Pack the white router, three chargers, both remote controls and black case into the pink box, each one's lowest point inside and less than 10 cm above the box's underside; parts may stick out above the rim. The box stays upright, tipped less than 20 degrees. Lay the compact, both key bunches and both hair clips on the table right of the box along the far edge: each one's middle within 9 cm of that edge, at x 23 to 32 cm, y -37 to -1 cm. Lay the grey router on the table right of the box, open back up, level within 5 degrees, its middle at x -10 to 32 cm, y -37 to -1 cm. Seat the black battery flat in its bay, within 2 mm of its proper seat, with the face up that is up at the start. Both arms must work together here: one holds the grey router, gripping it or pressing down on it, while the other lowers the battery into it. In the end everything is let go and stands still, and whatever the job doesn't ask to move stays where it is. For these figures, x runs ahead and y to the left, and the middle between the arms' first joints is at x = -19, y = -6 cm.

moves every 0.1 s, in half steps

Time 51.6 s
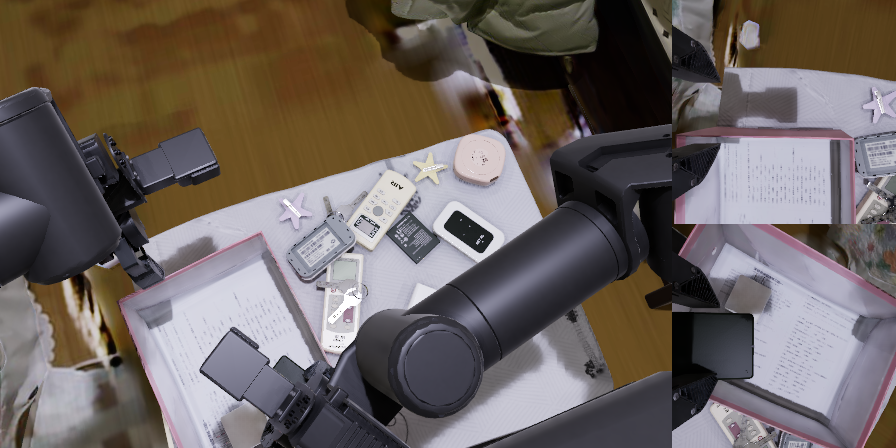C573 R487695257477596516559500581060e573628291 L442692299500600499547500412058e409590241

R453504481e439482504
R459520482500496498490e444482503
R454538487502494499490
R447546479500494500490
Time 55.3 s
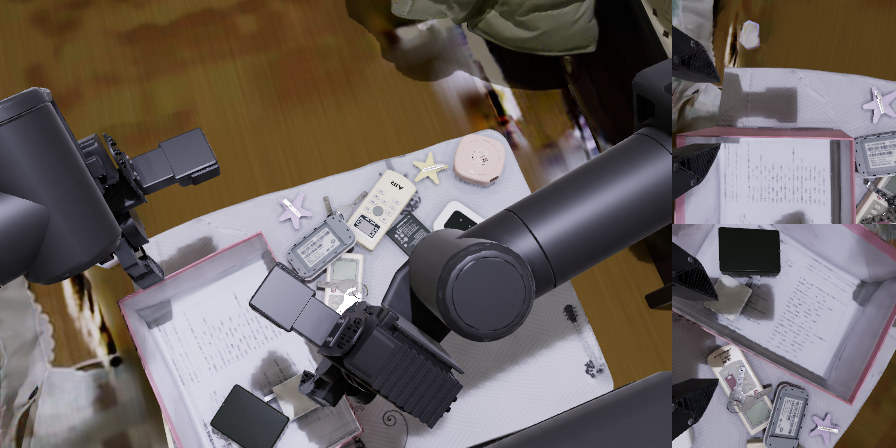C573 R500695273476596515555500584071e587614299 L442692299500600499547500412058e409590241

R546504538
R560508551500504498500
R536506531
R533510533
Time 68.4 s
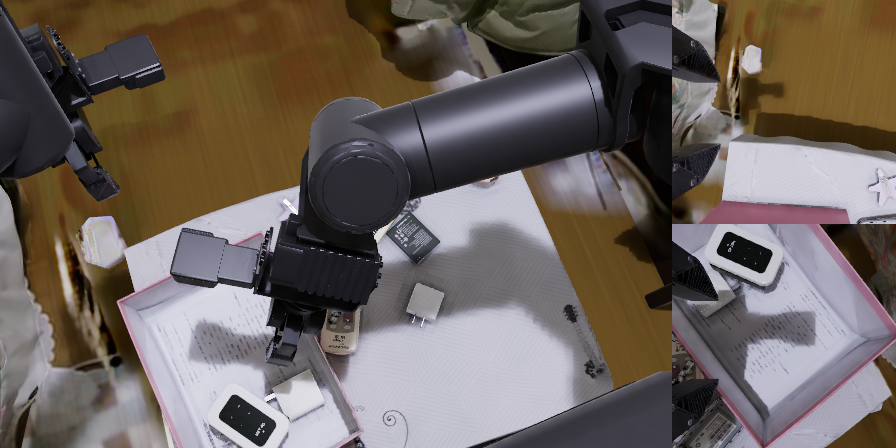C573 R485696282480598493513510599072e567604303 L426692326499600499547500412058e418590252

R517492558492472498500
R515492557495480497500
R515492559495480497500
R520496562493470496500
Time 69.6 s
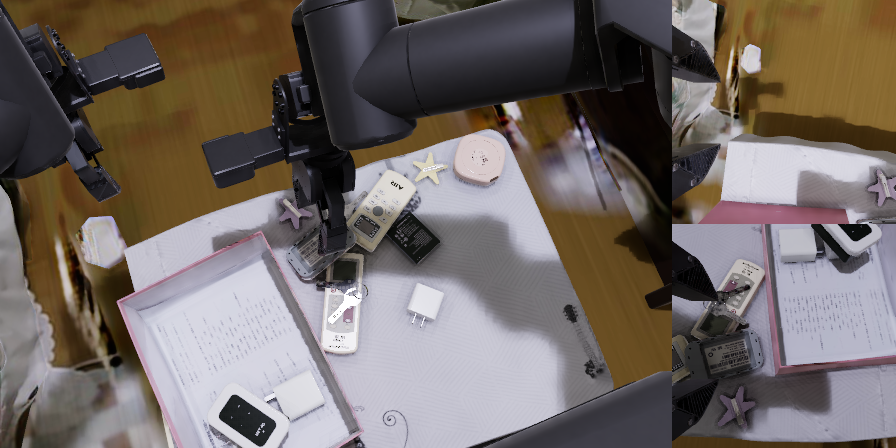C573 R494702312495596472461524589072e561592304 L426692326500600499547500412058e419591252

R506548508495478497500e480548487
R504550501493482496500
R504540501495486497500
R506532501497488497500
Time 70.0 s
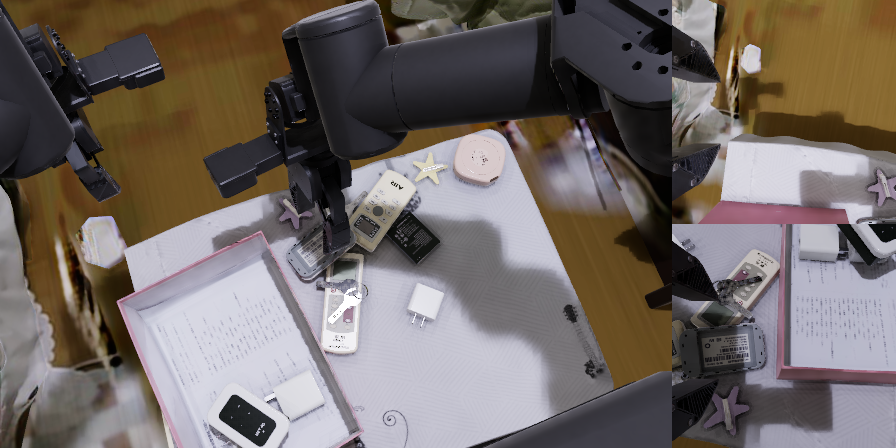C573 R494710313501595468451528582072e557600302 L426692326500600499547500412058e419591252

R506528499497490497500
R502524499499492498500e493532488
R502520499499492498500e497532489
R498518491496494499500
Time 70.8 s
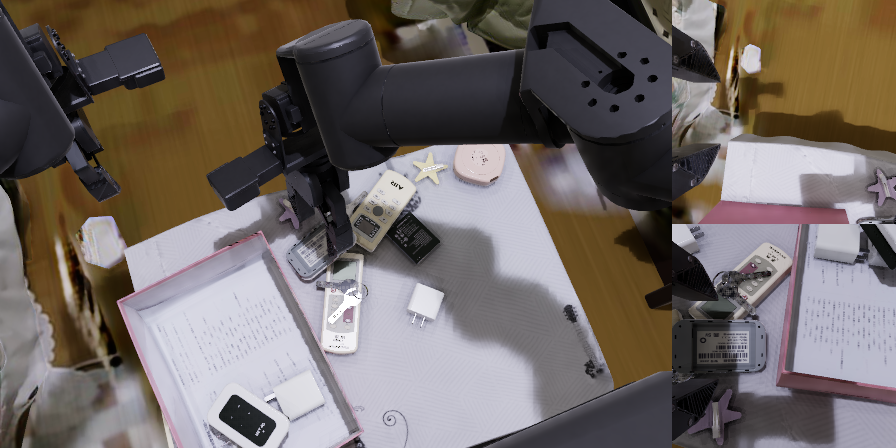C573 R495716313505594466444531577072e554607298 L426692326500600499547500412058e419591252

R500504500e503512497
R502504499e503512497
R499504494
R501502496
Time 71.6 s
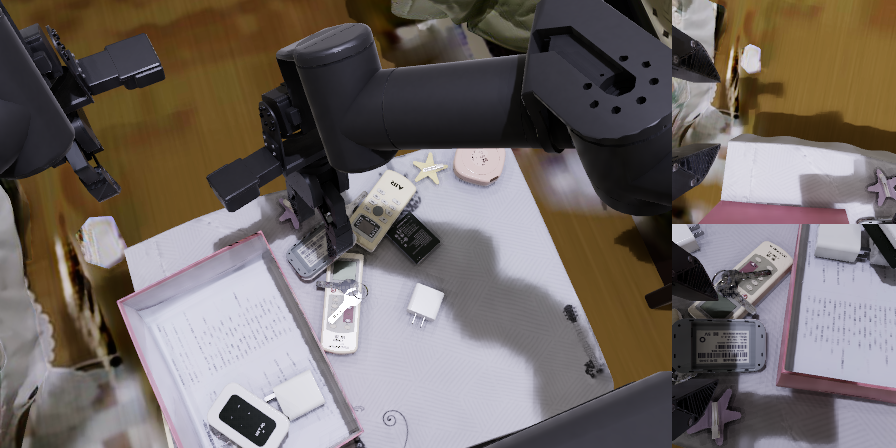C573 R495717312506594466443531577072e554608298 L426692326500600499547500412058e419591252

hold
R506514499
R512528501
R511532498500500498500
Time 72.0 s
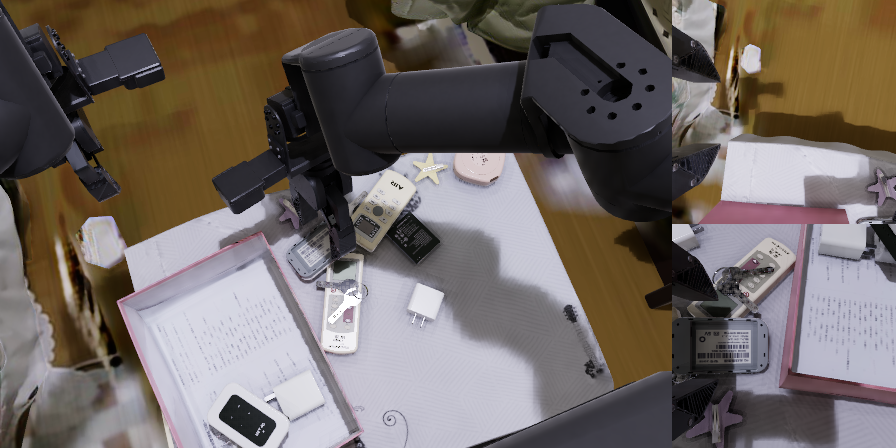C573 R496720313506594466444531577072e555610297 L426692326500600499547500412058e419591252

R508530494
R502522492
R503516495
R500508498502500499486e506518493
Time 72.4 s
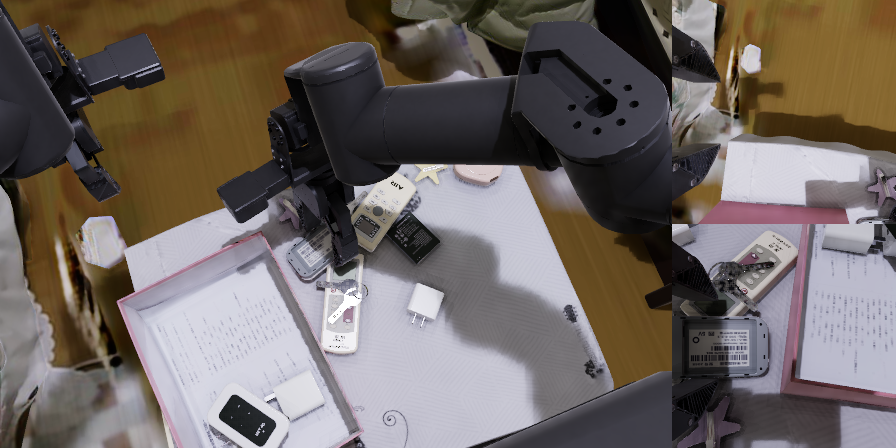C573 R497724312507594467444531577071e554612296 L426692326500600499547500412058e419591252

R500504500500500498486e508518494
R496502493498502501469
R498502500500500502476
R500500502500500502483
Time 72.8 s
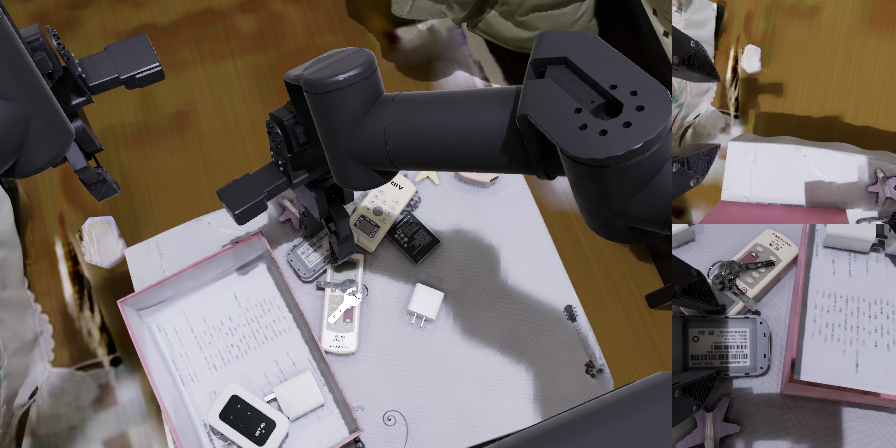C573 R497724311507594467444531576057e555614295 L426692326500600499547500412058e419591252

R500500500500500500483
R500482502500500500483
R500462500
R497440503
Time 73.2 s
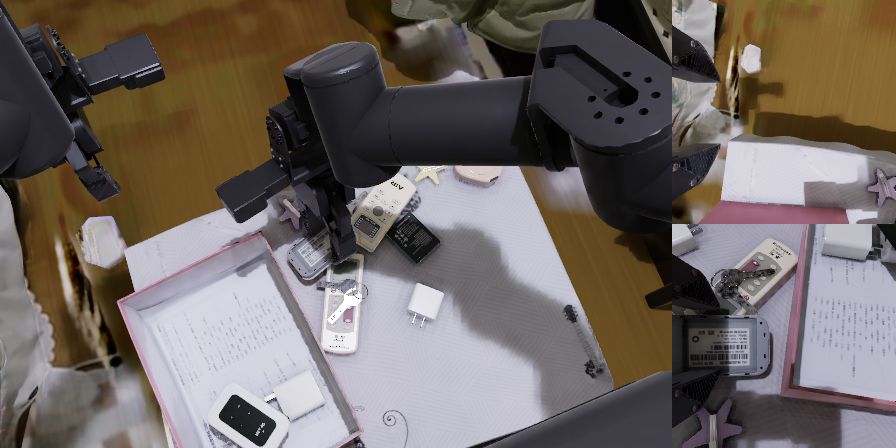C573 R497720311507594466444532577057e557612297 L426692326500600499547500412058e419591252

R497428503e534472522
R495452503e524488512
R494482501
hold
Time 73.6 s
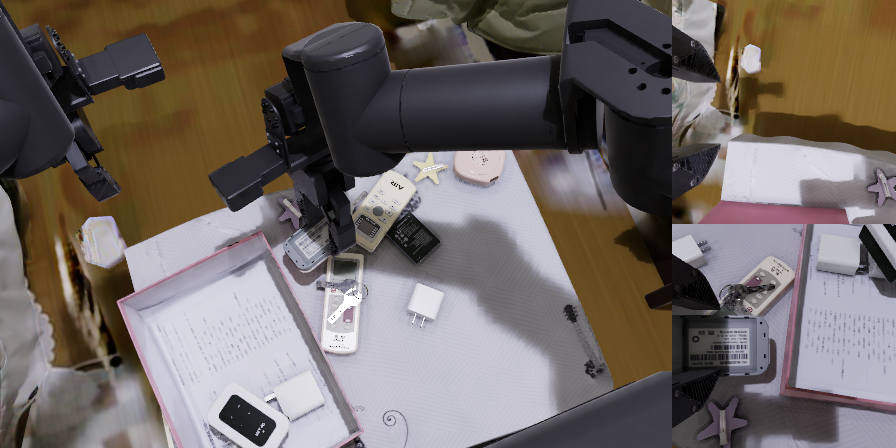C573 R497712311507594467444531577057e562609300 L426692326500600499547500412058e419591252

hold
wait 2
R523500489505512505490
R548500479509526513490
R567500469509532514490
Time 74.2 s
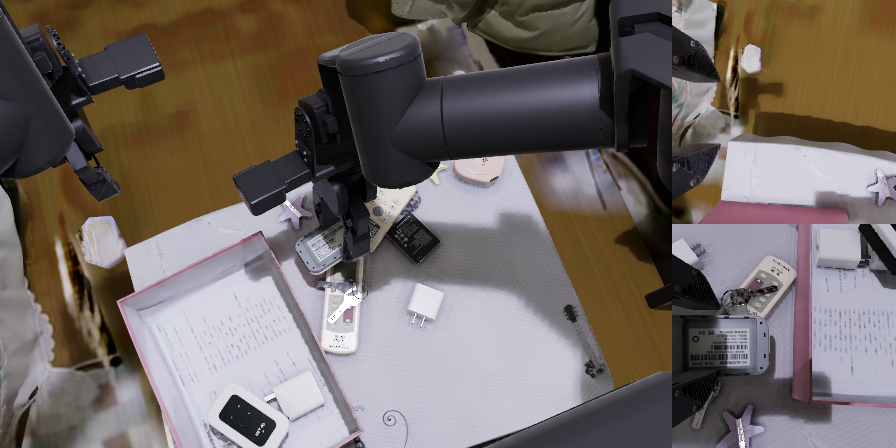C573 R503713310498596472452524585057e573609301 L426692326500600499547500412058e419591252

R568498465509532514490
R541498473504518509490
R541498473503520511490
R550498473509528514490
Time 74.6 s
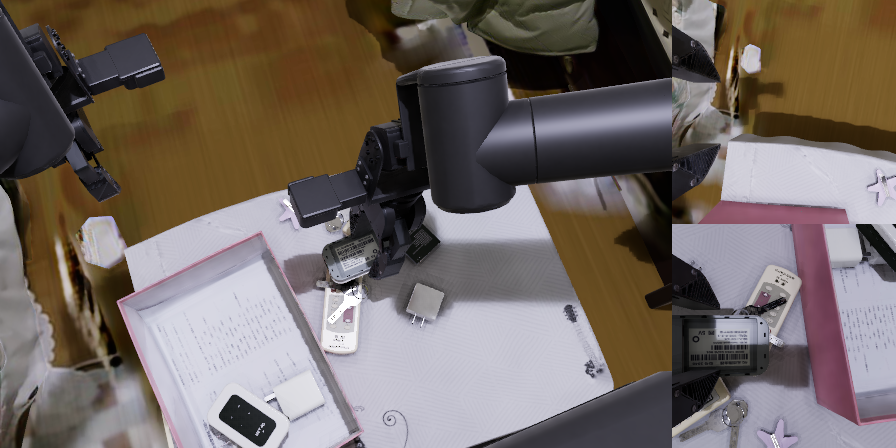C573 R511712306486597478464516592057e590612300 L426692326500600499547500412058e419591252

R547502476504520509490
R543500473504520509490
R551498475509530514490
R547502474504522509490
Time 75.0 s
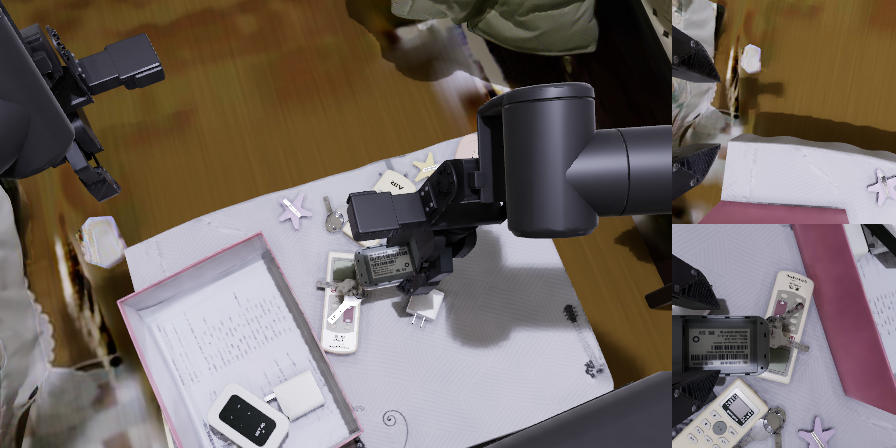C573 R523712301474596488482508598057e610615291 L426692326500600499547500412058e419591252

R546502472503520503490
R552498473510526502490
R545502476506518499490e545518457
R545504474506518491490e523526464
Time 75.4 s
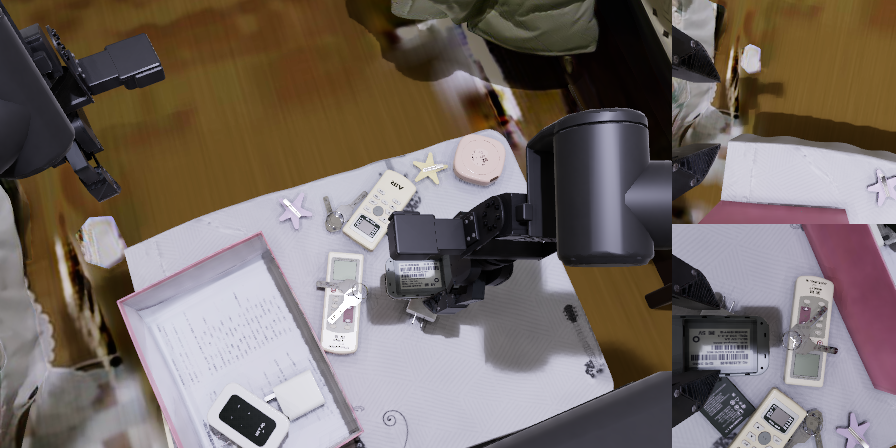C573 R532712297474596498497502600057e619618283 L426692326500600499547500412058e419591252

R554500474510524484490
R538500472505516489490
R535500475507516489490
R554500474511524482490
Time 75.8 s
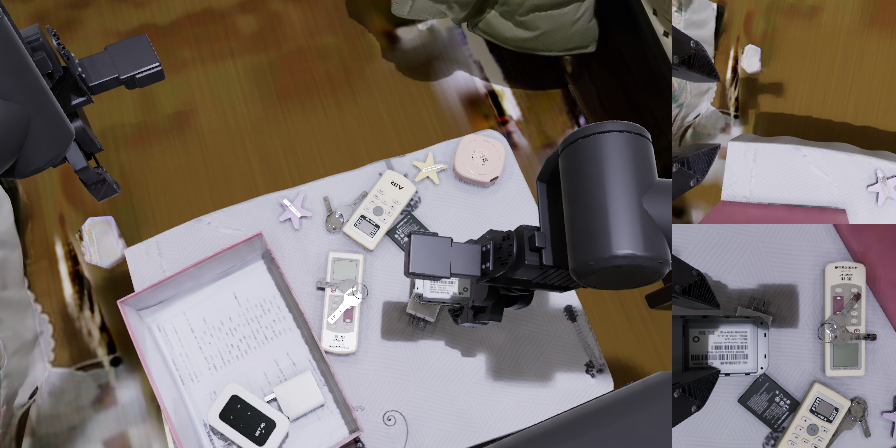C573 R543712293485599508511493599057e620625277 L426692326500600499547500412058e419591252

R536502472505518489490e496532472
R535502475505518489490
R559500479511524480490
R546504480506518485490
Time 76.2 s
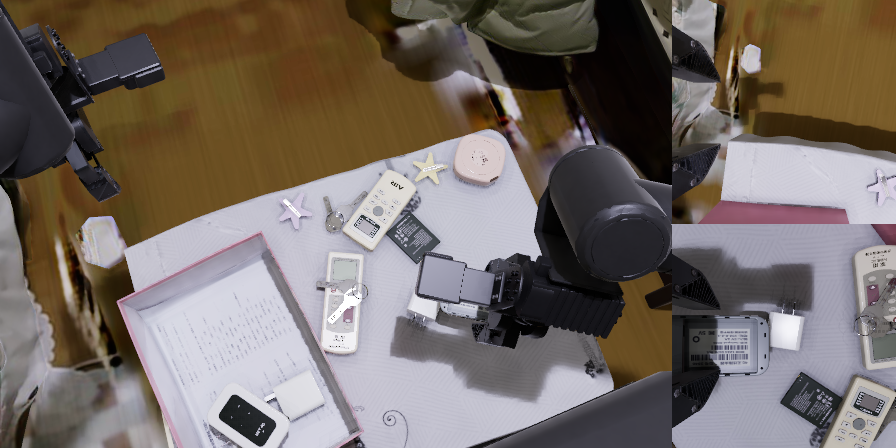C573 R551712289496599515523486596057e620630272 L426692326500600499547500412058e419591252

R551512475508522483490
R562516474511528480490e517486496
R546518472504518484490e516478510
R525526490505512487490 L520522501
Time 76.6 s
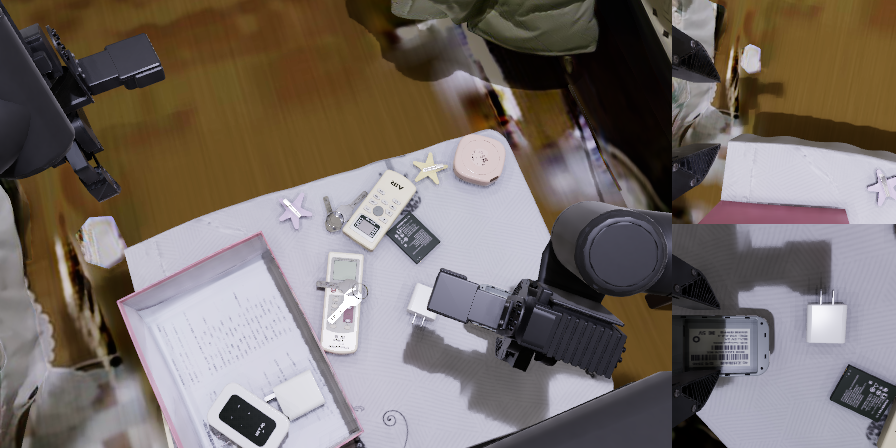C573 R560714285509597521535477591057e622629271 L426693326500600500547500412058e419592253

R513536499509516488490 L543542500
R507530489505532497490 L567536496503496497500
R502512490504546507490e517492490 L573516497506492493500
R504502499508552510490e528484488 L578506500506492491500
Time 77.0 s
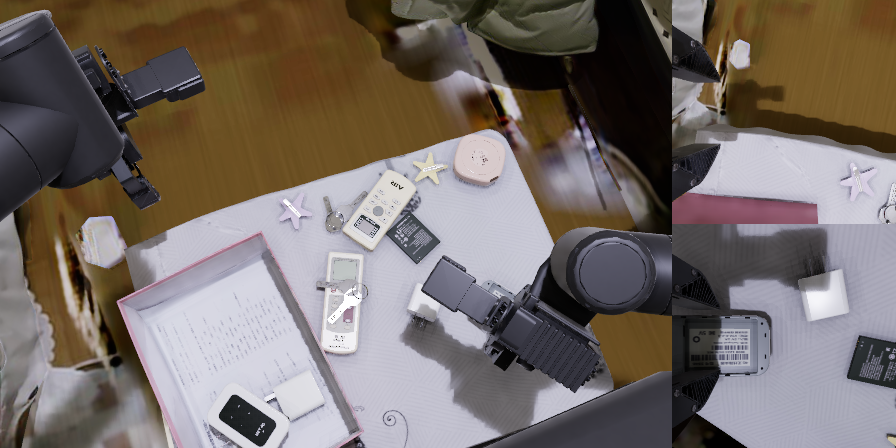C573 R560719285514596523558473577057e623630269 L438698325502600502550501414058e421596254

R505500497505532505490 L551504500503494495500
R503502495506540508490 L556502499503494495500
R500500498509560514490 L564500499506490493500
R505502495508568516490 L583500497506492491500
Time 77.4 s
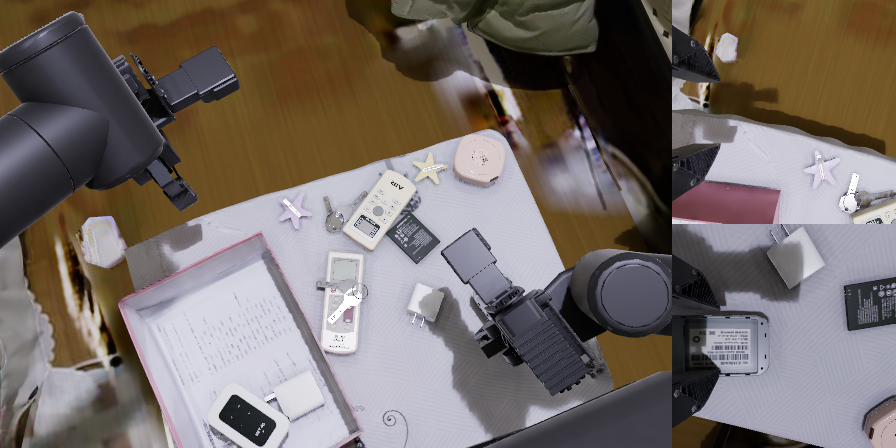C573 R560718285514596523584476549057e627630264 L450699325506600506556502417058e423599255

R506502493504542509490 L554500499503496495500
R504502493506542510490 L556502499504494493500
R501500496509560513490e513504472 L564506499506490493500e515538497
R504502491509568514490e511508464 L581508497506490491500
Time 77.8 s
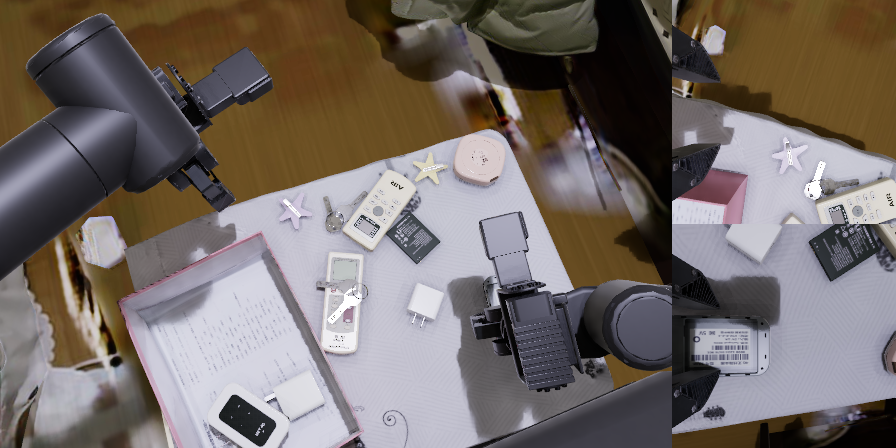C573 R561718286515596523598482512057e629631258 L461699325509599511560503420058e425604255

R504502491504542509490 L558506498504494493500
R500502490503544511490 L554510497504494493505
R499500498509560514490 L562516498506490493505
R500502490508568516490 L582522493504490491500
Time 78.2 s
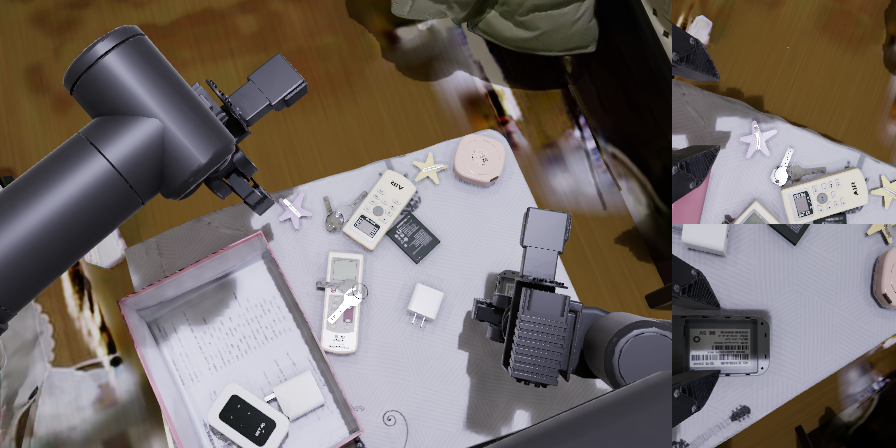C573 R561718286515596524596492473057e630634251 L473702325513598516565503424061e429612254

R501504488504544509490 L555514495502494492500
R500504490502536509490 L552518496504494493500
R499502498505546512490 L558524499506490493500e523530497
R501502494507554512490 L577532490504490491500e532536497
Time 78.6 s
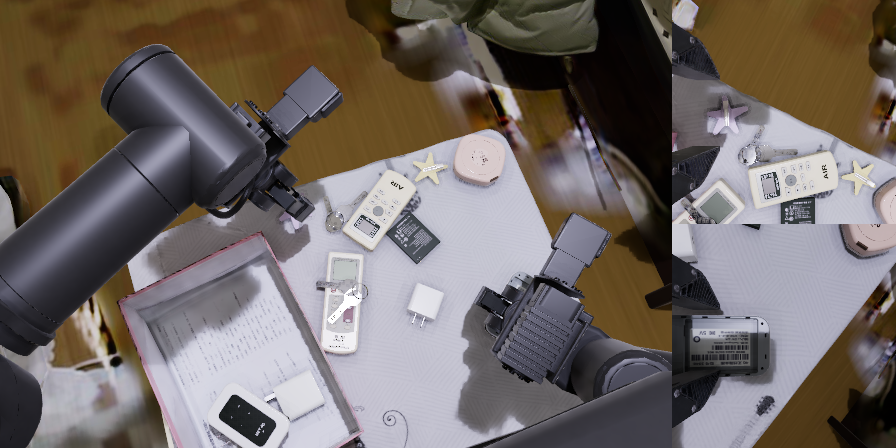C573 R561718285514596523582502443057e627638243 L485706325517597520570503428062e434619254

R500504492504534507490 L544520498503494495500
R500518492500520502490 L548522497504494493505
R502528499498520500490 L558528499506490493505
R501532496498524500490 L576536492504490491500
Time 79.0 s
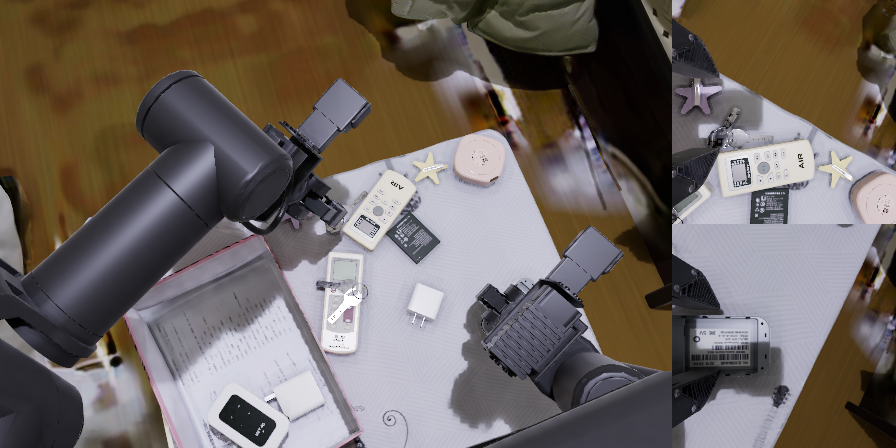C573 R561721285516596522572504431057e623642239 L493710325519595525573503432065e439625252

R500520498500516500490 L549524493502492492500
R499518496500506500490 L547524495502492492500e519516496
R500520500 L555528501506490493500e526520496
R500522498498504500490 L567534494506492493500
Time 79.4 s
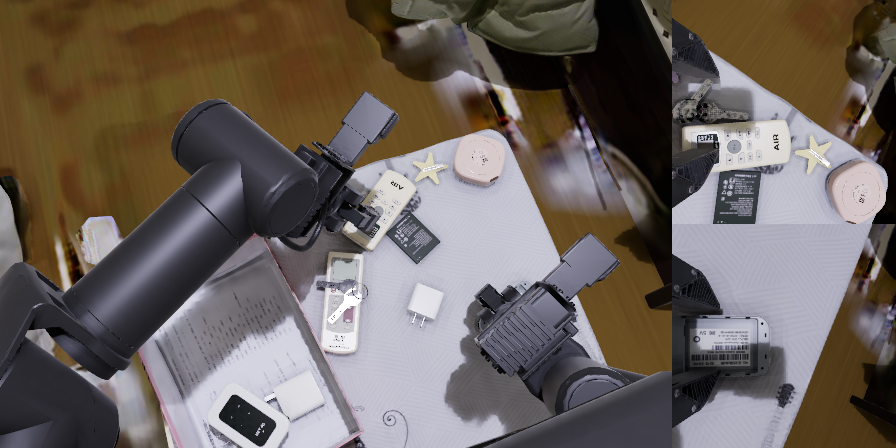C573 R561726285517596521567504426057e620644237 L506716325522593530578502438066e445630251

R501512496498502500514 L562534490504492493500
R500504500500500500513 L553528494503492495500
R500500500500500500511 L534518496501494496500
L517506498
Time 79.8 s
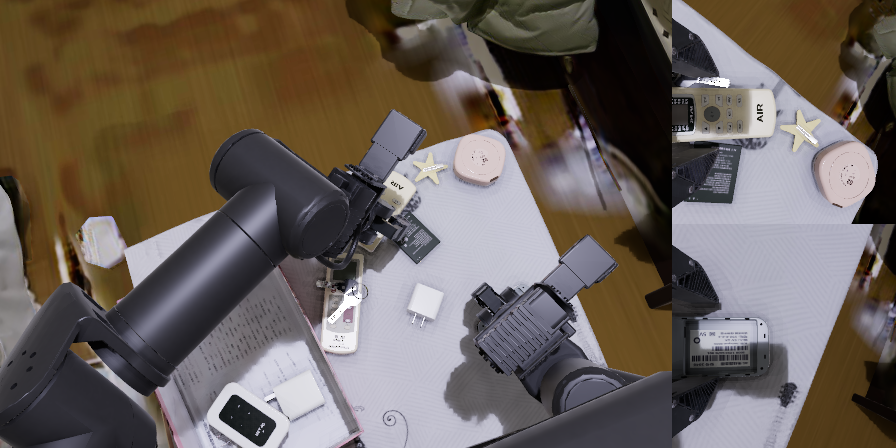C573 R561727284517596520566504425068e620645237 L515720324524591533581500441066e450635249

hold
R500488500
R500476500
R500480502
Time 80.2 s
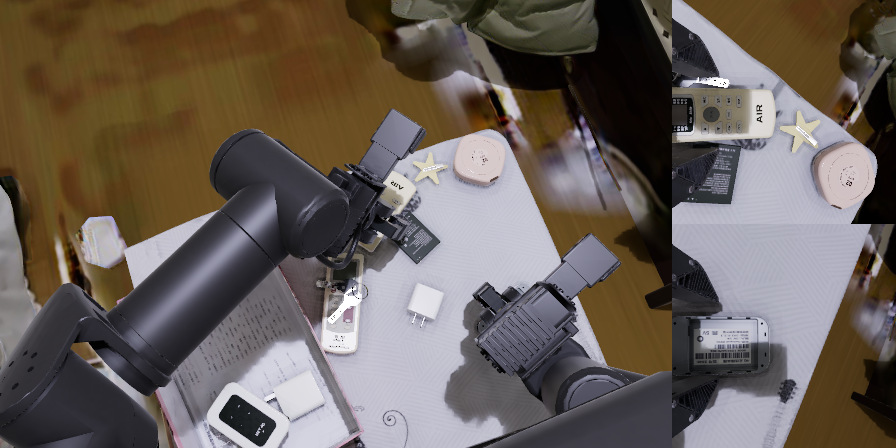C573 R561724284518596520566503425068e620644237 L515720324524591533581500441066e450635249

R500482502
R500482502 Le492490506
R500482502 Le492488508
R500484498e489510436 L493502502
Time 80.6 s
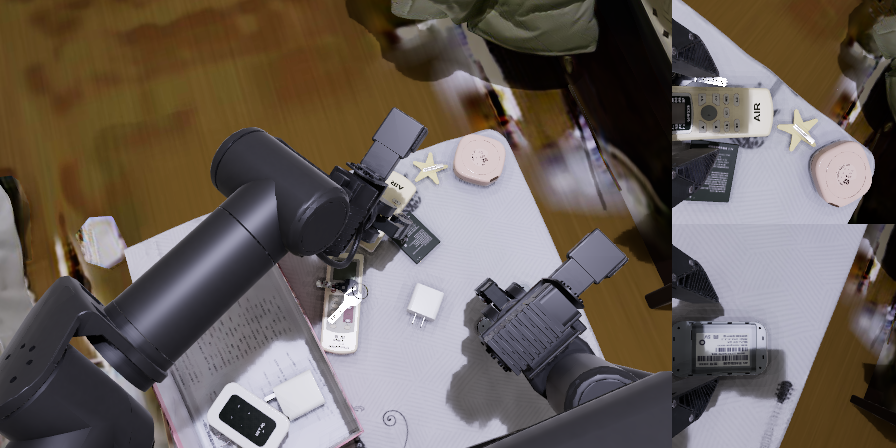C573 R560720286516596522568505427068e620644234 L515720325524591533581500441066e450634250

R501486496e425534334 L496502499
R510490486495508497500e385532320
R518494484494510499500e419510392
R513498491496508501500
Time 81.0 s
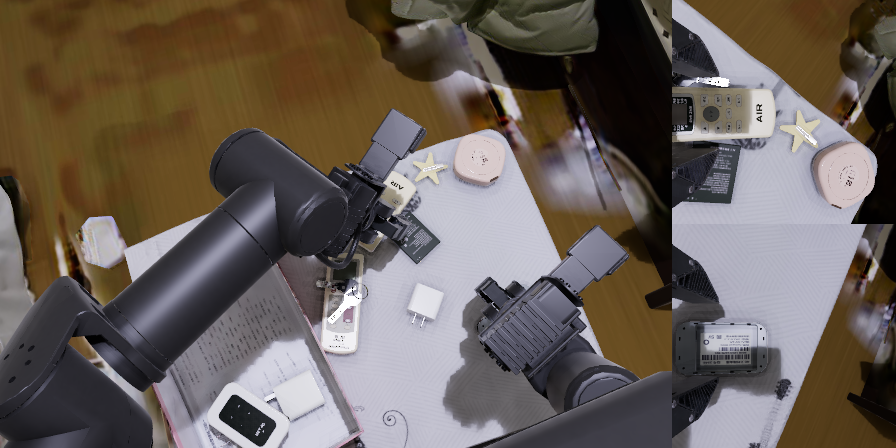C573 R561718284518596520567504426068e605649209 L515720324524591533581500441066e450634250

hold
hold
hold
hold
L503514503500498500500
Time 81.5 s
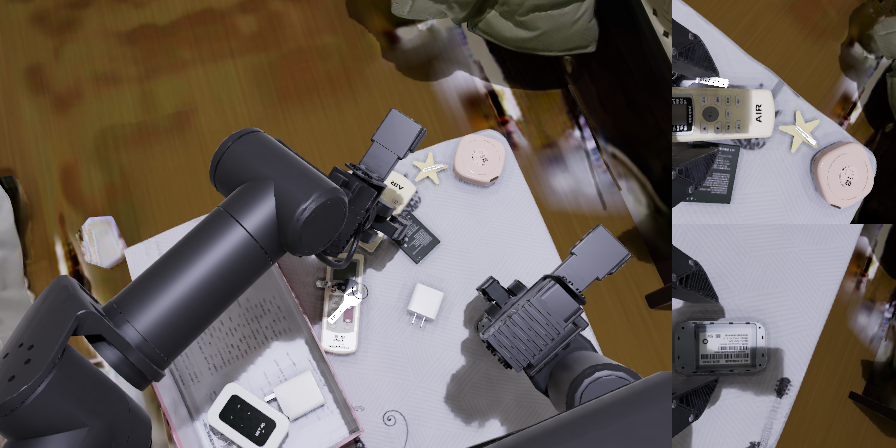C573 R561718284518596520566504425068e604649208 L515720325524591533581500442066e450634250

L509528506500496500500
L512528503
L511520498
L504510501500498500488
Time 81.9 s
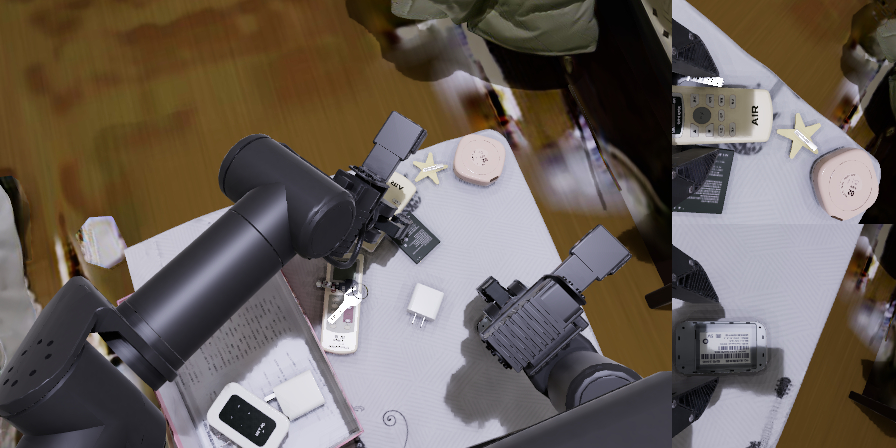C573 R561718284518596520566503425068e604649208 L516725326523591534582500443065e453635250

L504504499500498500488
L505502497500500500470
L505500497500500500476
L504500499500500500483
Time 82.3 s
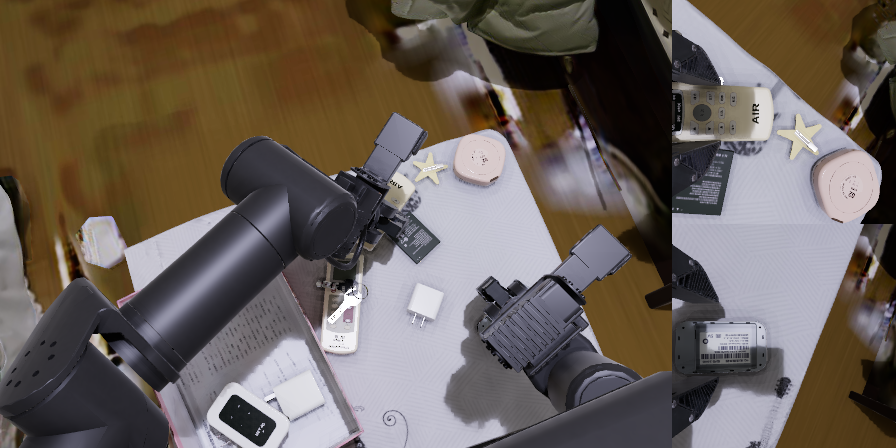C573 R561718284518596520566503425068e604649208 L516725326523591534583501444052e453635250

L504502499500500498483e496492507
L502480499500500498483e488488507
L494458501
L501434504
